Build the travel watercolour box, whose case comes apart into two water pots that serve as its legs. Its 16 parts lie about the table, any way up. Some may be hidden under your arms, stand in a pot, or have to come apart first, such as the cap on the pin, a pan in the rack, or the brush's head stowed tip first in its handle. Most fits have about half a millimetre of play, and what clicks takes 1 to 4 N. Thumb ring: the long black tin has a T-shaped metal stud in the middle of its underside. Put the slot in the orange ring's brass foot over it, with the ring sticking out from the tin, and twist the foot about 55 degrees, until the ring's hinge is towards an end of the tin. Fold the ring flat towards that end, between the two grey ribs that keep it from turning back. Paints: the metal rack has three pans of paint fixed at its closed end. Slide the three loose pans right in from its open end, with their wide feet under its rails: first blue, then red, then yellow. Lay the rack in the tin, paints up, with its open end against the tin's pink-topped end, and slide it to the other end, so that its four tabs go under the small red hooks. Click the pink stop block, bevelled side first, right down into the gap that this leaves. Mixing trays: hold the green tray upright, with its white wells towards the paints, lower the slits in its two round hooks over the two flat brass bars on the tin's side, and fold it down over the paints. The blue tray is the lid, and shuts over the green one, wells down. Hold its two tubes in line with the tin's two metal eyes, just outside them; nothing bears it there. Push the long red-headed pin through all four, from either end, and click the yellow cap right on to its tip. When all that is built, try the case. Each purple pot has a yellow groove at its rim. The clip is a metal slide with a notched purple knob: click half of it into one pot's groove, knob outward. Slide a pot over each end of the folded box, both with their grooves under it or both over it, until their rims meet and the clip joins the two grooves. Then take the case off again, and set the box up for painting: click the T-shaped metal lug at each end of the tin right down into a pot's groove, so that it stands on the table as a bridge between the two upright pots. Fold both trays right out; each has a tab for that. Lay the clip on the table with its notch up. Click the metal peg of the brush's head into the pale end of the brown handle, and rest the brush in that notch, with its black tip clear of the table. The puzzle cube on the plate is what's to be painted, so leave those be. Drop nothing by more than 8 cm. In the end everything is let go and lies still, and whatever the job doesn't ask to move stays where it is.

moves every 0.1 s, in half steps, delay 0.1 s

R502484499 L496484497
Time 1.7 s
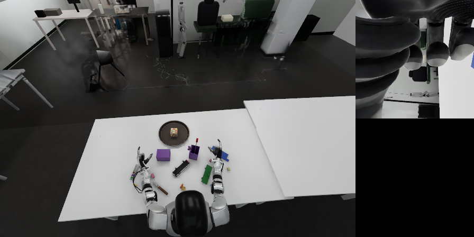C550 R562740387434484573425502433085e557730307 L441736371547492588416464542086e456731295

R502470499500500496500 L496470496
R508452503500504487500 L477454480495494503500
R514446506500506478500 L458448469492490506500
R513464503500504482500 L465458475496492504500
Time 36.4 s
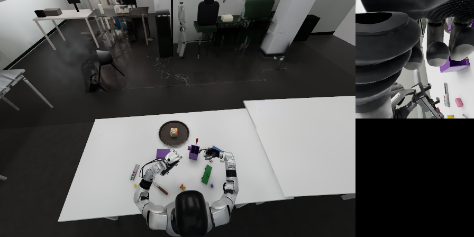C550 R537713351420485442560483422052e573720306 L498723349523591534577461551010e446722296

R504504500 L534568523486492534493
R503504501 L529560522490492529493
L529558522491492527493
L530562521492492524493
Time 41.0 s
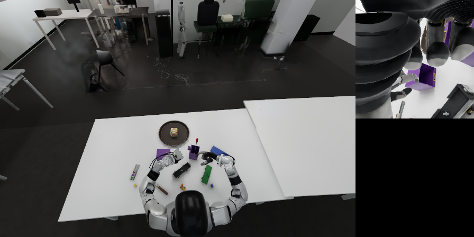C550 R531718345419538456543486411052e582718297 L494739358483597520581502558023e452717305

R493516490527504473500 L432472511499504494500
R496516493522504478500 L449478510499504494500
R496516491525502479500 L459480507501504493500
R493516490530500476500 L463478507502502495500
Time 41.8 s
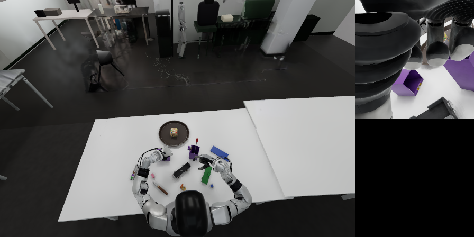C550 R527722340435572474543506410052e585716293 L478735360484597519582502557023e445709304

R489516487539488476500 L504490500
R491516487540488478500 L504490500
R491518487541486480500 L504492500
R489516487539484480500 L503494501
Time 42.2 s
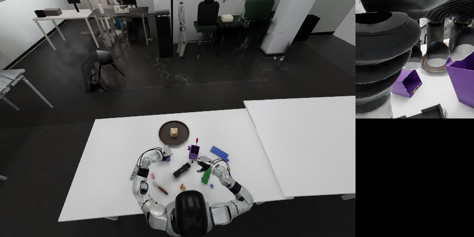C550 R525725337447584488551520417052e586716292 L478734361485597520582501557023e445709304

R489516487539480480500
R489518487538480481500
R489518487539478483500
R488518486537476484500
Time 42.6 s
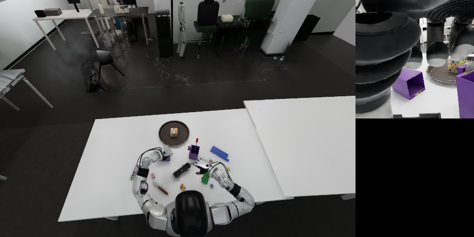C550 R522727335456590502564532430052e587716290 L479734361486597520583500556023e445709304

R490518485535474485500
R492520488533474486500
R492522488532474484500
R491522487530472485500
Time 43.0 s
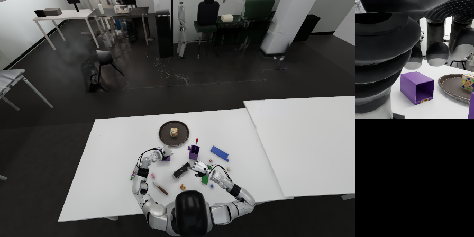C550 R520729332462591514577540449052e587715289 L479734361486597520583500556023e445709304

R489520487530470485500
R490520489529468486500
R490522489527466487500
R489522487525464488500
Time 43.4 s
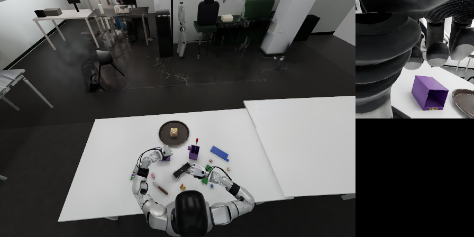C550 R517731330465591524587541473052e586715291 L479734361486597520583500556023e445709304

R488522486522464487500
R488524486522464487500
R488526486520462486500
R489526487518462487500
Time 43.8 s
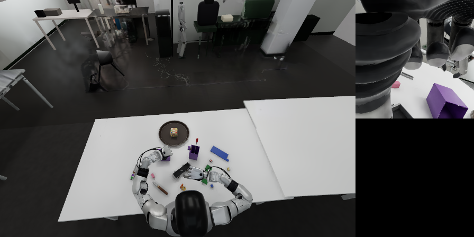C550 R515734327465589529593537500052e585715295 L478734361486597520583500556023e445709304

R491526487515462486500
R491528487513462485500
R489530487512462483500
R489530487512460483500
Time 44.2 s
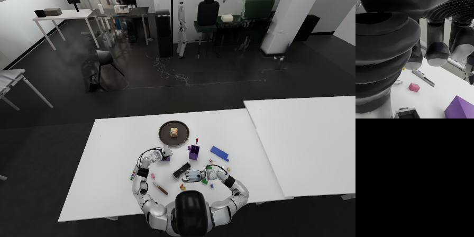C550 R512737325464589529592528527052e581715300 L478734361486597520583500556023e445709304

R488532486509460482500
R489532487506462481500
R489534487505462479500
R489534487503462479500
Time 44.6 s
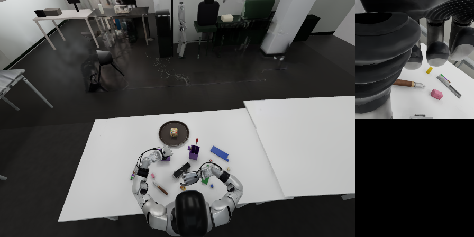C550 R509741322465590526584517552052e575715307 L478734361486597520583500556023e445709304

R489536487502462477500
R488538490502464477500
R495528494501478484500
R496526497500482487500
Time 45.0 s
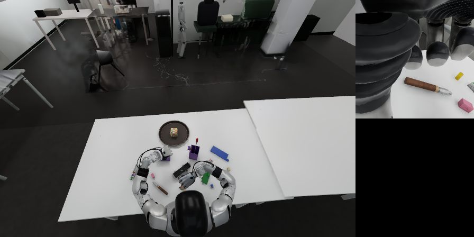C550 R506746319471594520571507571052e567713314 L478734361486597520583500556023e445709304

R494524496501484488500
R490524498501482488500
R494518501500490491500
R496516504501494493500
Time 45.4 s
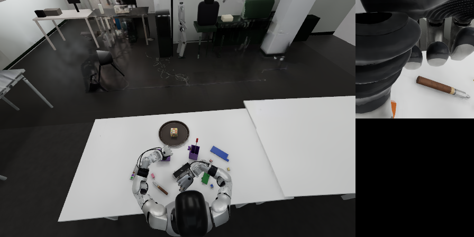C550 R505749318475595517563503578052e562713316 L478734361486597520583500556023e445709304

R496516504
R493516504501496497500
R491516504
R494512505502498499500
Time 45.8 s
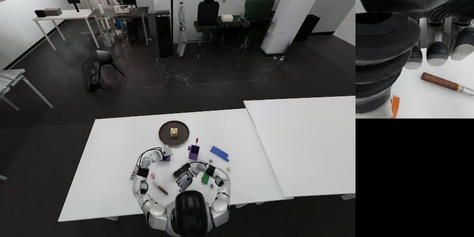C550 R504752318478596515560501580052e560713317 L478734361486597520583500556023e445709304

R496508504
R497504504
R495500503
R495500503
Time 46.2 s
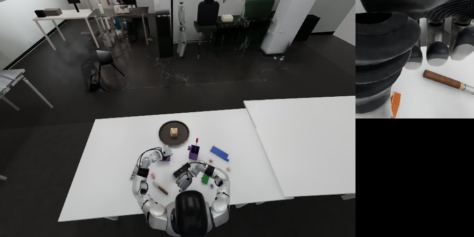C550 R504753318478596515560501580052e559713317 L478734361486597520583500556023e445709304

R495500503
R497500504
hold
hold
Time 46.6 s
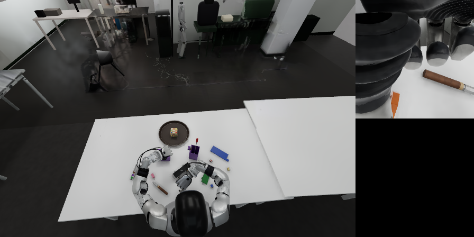C550 R504753318478596516560501580052e559714317 L478734361486597520583500556023e445709304

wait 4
R496508502
R495518503
R495524503
R496528502
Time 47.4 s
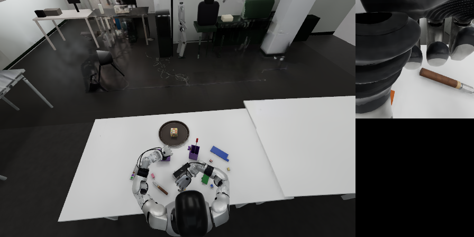C550 R503754319477596516560501580052e558714317 L478734361486597520583500556024e445709304

R498526501
R498524501e494492505
R502516499e496488506
R500506496
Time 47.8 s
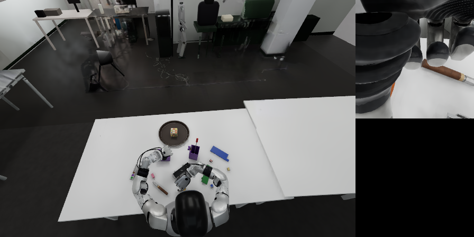C550 R502758320478596518560499580052e557715317 L478734361486597520583500556024e445709304

R501502493496498500460
R500500496497498499460
R501500497497498499471
R501500497497498499474
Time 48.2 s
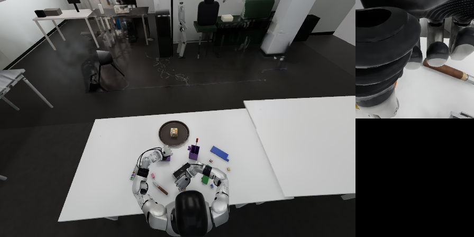C550 R502759320478596517560500580029e557714318 L478734361486597520583500556024e445709304

R501500497500498500474
R499498498500500500474
R499492498
R499484498
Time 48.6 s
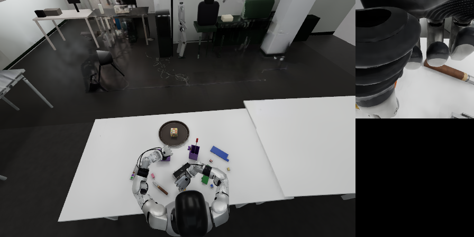C550 R502759320478596516559500581029e557713318 L478734361486597520583500556024e445709304

R499478498
R498474501
R500482500
R500490500
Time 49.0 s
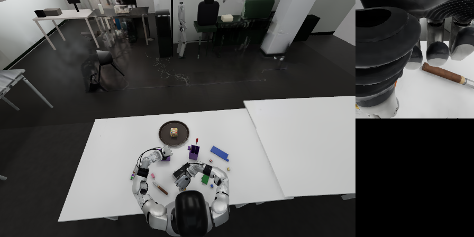C550 R502756320479596516559500580029e557712318 L478734361486597520583500556024e445709304

R498494501
R498496501
R498496501
R498496501
hold
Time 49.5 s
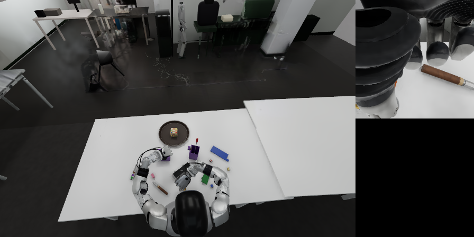C550 R502755320478596516559500580029e557712318 L478734361486597520583500556024e445709304

hold
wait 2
R501496511501508502490
R503492519504516503490
R504482531504528507490
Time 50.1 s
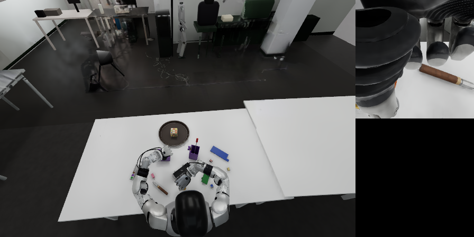C550 R503755321478596517562500579029e558712318 L478734361486597520583500556024e445709304

R504476536503536510490
R502470539504542512490
R502466539504542513490
R501466542504542513490
